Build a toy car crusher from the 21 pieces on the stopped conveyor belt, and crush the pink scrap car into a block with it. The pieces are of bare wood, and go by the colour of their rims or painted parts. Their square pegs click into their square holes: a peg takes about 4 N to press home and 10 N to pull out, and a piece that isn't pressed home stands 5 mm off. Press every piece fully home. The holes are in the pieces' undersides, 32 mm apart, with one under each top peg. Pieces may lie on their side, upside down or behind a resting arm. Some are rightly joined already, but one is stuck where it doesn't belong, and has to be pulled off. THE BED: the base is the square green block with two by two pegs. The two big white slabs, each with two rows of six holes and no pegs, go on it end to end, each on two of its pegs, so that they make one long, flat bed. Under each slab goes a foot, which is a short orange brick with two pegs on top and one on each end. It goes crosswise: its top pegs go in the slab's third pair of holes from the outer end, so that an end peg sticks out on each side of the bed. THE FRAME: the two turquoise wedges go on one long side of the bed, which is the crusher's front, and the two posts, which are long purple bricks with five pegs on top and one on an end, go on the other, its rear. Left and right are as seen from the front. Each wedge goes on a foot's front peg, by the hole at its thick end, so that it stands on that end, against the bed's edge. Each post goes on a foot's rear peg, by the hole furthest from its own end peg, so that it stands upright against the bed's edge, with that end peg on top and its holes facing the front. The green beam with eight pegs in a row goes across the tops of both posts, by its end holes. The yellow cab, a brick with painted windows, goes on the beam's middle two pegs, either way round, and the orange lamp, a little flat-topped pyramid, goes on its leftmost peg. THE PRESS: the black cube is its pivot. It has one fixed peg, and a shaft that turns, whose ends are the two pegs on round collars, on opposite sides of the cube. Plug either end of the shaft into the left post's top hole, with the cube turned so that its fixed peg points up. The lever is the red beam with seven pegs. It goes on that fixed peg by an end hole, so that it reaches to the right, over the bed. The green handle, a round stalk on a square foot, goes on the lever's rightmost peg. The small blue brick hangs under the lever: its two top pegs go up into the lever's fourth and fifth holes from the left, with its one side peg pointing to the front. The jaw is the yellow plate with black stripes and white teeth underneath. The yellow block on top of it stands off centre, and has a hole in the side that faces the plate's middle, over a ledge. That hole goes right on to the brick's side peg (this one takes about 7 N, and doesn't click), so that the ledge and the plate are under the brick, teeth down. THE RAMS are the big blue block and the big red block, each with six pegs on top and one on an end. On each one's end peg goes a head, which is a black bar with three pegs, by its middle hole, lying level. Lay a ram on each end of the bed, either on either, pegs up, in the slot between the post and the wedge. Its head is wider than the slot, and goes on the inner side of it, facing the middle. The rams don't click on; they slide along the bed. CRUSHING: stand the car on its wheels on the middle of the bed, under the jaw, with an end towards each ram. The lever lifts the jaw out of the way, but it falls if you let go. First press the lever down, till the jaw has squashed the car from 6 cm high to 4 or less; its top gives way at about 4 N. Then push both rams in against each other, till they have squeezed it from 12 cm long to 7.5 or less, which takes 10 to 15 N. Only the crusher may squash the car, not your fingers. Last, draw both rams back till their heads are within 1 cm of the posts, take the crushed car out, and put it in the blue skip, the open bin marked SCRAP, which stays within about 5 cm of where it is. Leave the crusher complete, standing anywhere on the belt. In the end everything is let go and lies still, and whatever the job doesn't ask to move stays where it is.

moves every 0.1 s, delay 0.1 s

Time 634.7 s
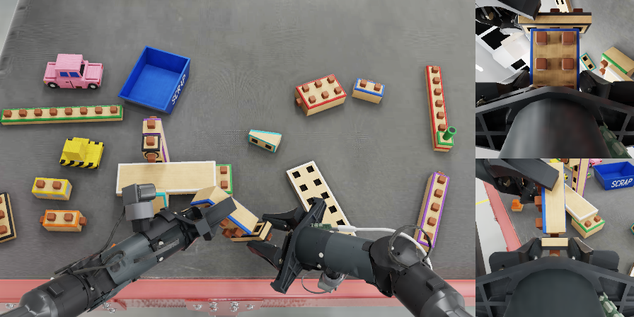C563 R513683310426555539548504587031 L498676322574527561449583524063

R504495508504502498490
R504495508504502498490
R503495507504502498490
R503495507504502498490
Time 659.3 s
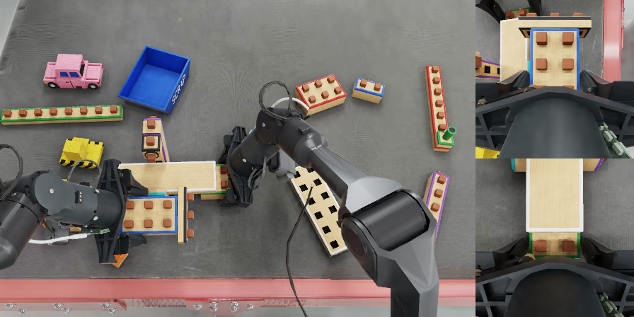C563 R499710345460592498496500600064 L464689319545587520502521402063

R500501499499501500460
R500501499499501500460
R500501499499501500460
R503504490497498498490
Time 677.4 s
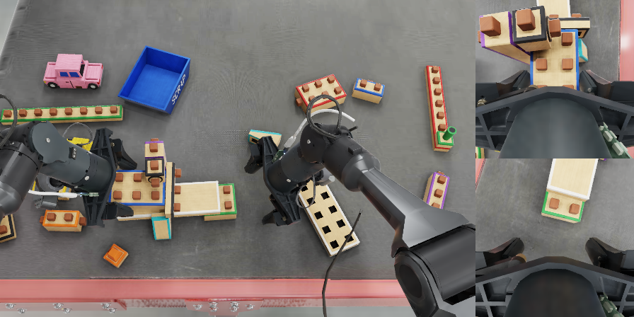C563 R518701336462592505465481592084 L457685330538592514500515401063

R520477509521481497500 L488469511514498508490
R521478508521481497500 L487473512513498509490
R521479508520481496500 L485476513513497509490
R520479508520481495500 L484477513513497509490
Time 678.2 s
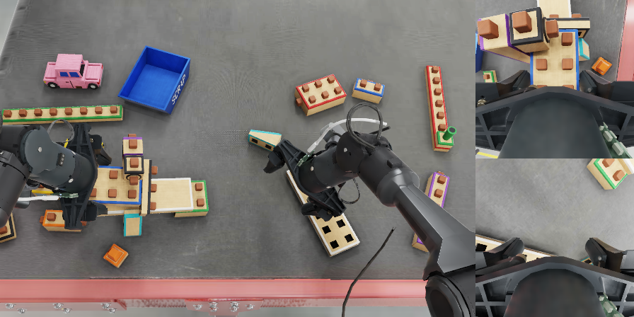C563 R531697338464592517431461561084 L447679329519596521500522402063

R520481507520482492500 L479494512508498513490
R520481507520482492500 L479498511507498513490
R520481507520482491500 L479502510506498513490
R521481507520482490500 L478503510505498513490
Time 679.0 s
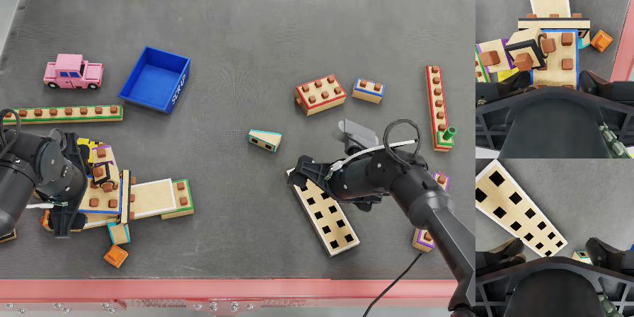C563 R545693337469590529407464512084 L438683326498598519503519402063

R521484505518483487500 L474522506497502517490
R521484505518483487500 L473527504494503518490
R520485504517483487500 L474531503492504518490
R519486504517484487500 L472535500490504518490
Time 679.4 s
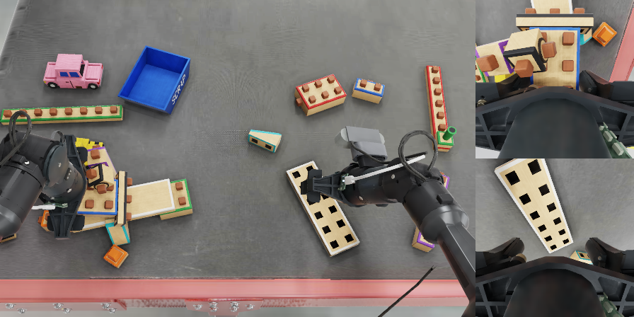C563 R551692336472590535404475488084 L435686326491598517504517402063

R514486506514489490500 L474532499491504516490
R513487506513490491500 L477530498491505514490
R513488505512490491500 L479528498491505514490
R513489505512491491500 L478530497490505514490
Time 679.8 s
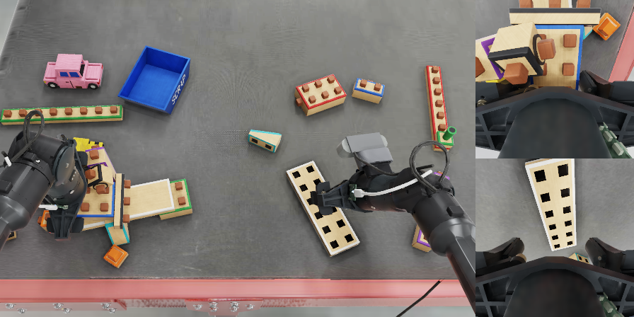C563 R554692335475589538405484474084 L434690326487598513504514401063

R510489506510494493500 L480527497491505513490
R509490507509495494500 L480527496491506513490
R508491506508496495500 L480529495490506513490
R509492505508495495500 L479531494489506514490
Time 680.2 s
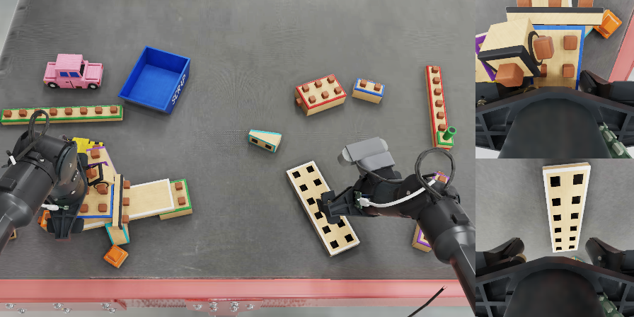C563 R556692334477589539407491465084 L433691326486598512505513401063

R509492504508495494500 L478533493488506514490
R507491506508497495500 L479532493488506514490
R504490508508499497500 L479531493488506514490
R504489510507500499500 L479531493488506513490
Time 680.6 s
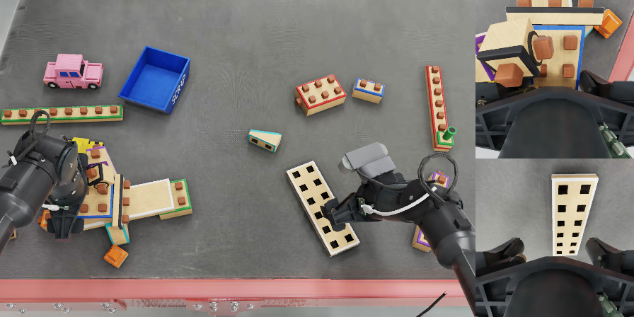C563 R558693332478589539409495460084 L433691326485598512505513401063

R503489510507500499500 L479531493488506513490
R503488510507501499500 L479531493488506513490
R502488510507502500500 L479531493488506513490
R502489510507502500500 L479531493488506513490
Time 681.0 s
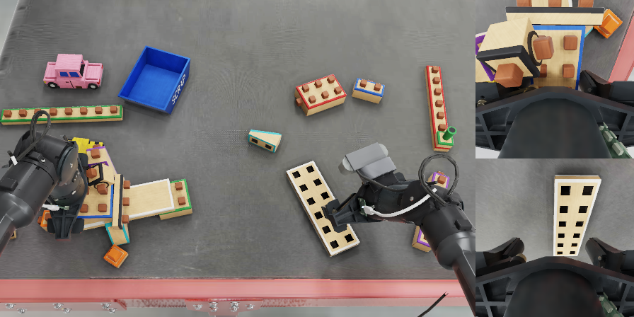C563 R559693332478589539409496458084 L433691326485598512505513401063

R502489510507501500500 L479531493488506513490
R501489510506502500500 L479531493488506513490
R501488510506502500500 L479531493488506513490
R501488510506502500500 L479531493488506513490
R502488510507501500500 L478531493488506513490
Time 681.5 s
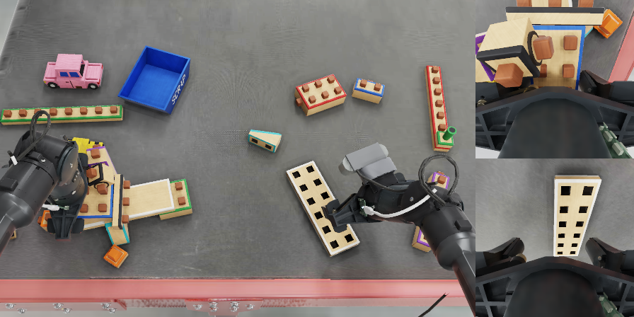C563 R559694332478589539409496459084 L433691326485598512505513401063

R502488510507501500500 L479531493488506513490
R501488510507501500500 L479531493488506513490
R500500500500500500500 L500500500500500500490
hold
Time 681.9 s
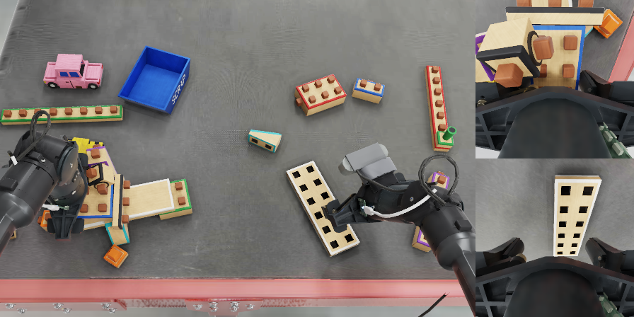C563 R559694332478589539409496458084 L433691326485598512505513401063

R500498502 L497506500498501502490
R501496504 L495506501498503504490
R501495506503501500500 L495505501498504505490
R501496506503501500500 L494505501498504505490
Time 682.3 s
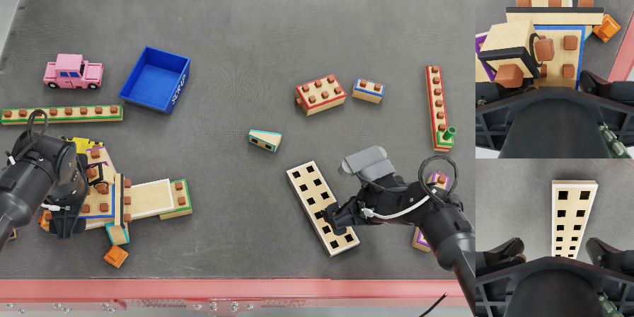C563 R558694331478590537409495458084 L434691326487599511508512401063

R502492508505501500500 L494505501498504505490
R502487513508502500500 L494505501498504505490
R503484516509502500500 L494505501498504505490
R503484515509502500500 L494505501498504505490
R502485514508502500500 L495505501498503504490
R502485513508502500500 L496505501498503504490
R502485513508502500500 L497504500499502503490
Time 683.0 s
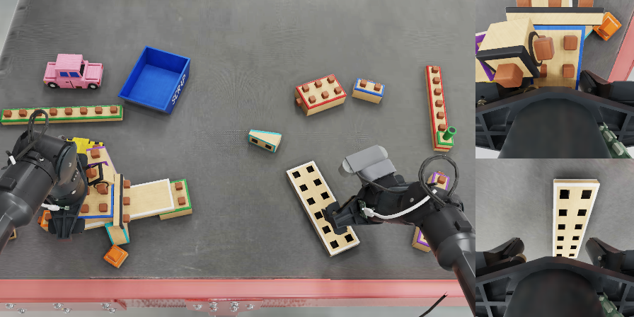C563 R559694331478590538409496458084 L433691326486598511507512401063

R501486513508502500500 L497504500499502503490
R501486513508502500500 L497504500499502503490
R501486513507502500500 L497504500499502503490
R501486512507502500500 L497504500499502503490
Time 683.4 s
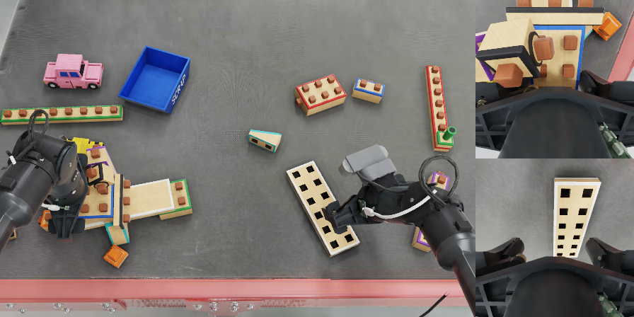C563 R559694332478590539409496458084 L433691326486598511507512401063

R502486512507501500500 L497504500499502502490
R502486512507501500500 L497504500499502502490
R501486512507501500500 L497504500499502502490
R501486512507501500500 L497504500499502502490
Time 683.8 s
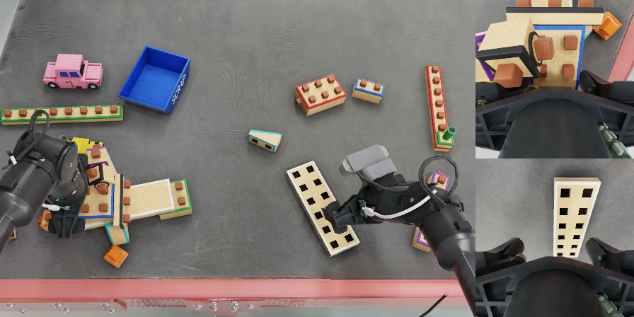C563 R559694332478590539409496459084 L433691326486598511507512401063

R501486512507501500500 L497504500499502502490
R501486512507501500500 L497504500499502502490
R501486512507501500500 L498504500499502502490
R501486512507501500500 L498504500
R501488510506501500500 L498504500
R501491507505501500500 L498504500
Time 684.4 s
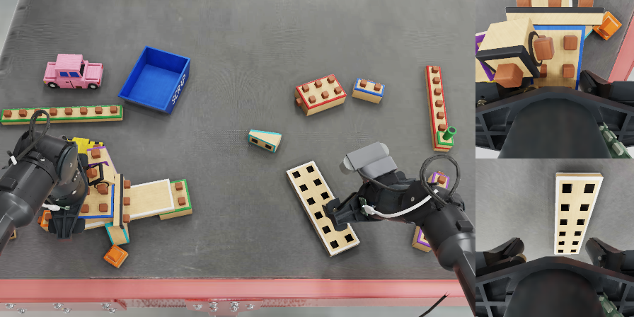C563 R559692333478588542409497459084 L433691326486598511506512401063

R500495504 L498504500
R500497503 L498504500
R500498502 L498504500
R500498502 L498504500
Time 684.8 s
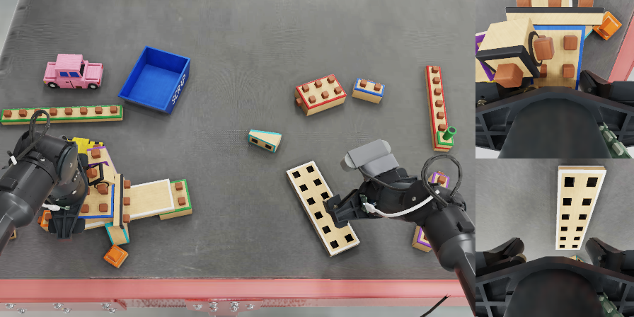C563 R559691334479587544409498459084 L433691326486598511506512401063

R500498502 L498504500
R500498502 L498504500
R500498502 L498504500
R500498502 L498504500
L498504500
L498504500
L498504500
L498504500
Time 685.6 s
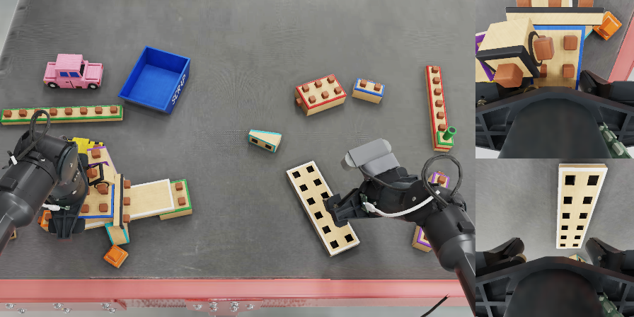C563 R559691335479587545409498459084 L433691326486598512506512401063

L498504500
L498504500
L498504500
L498504500
L498504500
L498504500
L498504500
L498504500
L498504500
L498504500
L498504500
L498504500
L498504500
L498504500
L498504500
L498504500
L498504500
L498504500
L498504500
L498504500
L498504500
L498504500
L498504500
L498504500
L498504500
L498504500
L498504500
L498504500
L498504500
L498504500
L498503500
L498503500
L498504500
L498504500
L498504500
L498504500
L498503500
L498503500
L498504500
L498503500
L498503500
L498504500
L498504500
L498503500
L498503500
L498504500
L498504500
L498503500
L498503500
L498503500
L498504500
L498504500
L498503500
L498503500
L498504500
L498503500
L498503500
L498503500
L498503500
L498504500
L492512498496502505490
L482527495490505511490
L477534493487507514490
L479530492489506513490
L482528489489502510490
